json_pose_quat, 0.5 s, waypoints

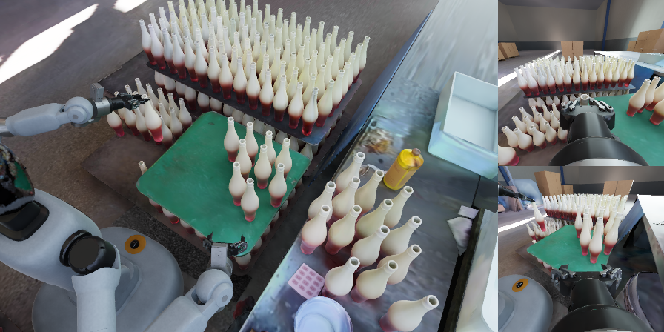R 296 -445 199, 74 31 -59, 38 -93 -1, 102. L 665 147 304, 88 -25 -41, -28 -96 0, 27. Camera -108 -730 1271, 53 26 -81, 43 -90 0
{"right": {"position": [0.296, -0.445, 0.199], "rotation": [0.093, -0.876, -0.170, -0.441], "gripper": 0.102}, "left": {"position": [0.665, 0.147, 0.304], "rotation": [0.074, 0.832, -0.119, 0.537], "gripper": 0.027}}

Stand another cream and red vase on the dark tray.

{"left": {"position": [0.679, 0.313, 0.220], "rotation": [0.016, 0.844, -0.022, 0.536], "gripper": 0.000}}
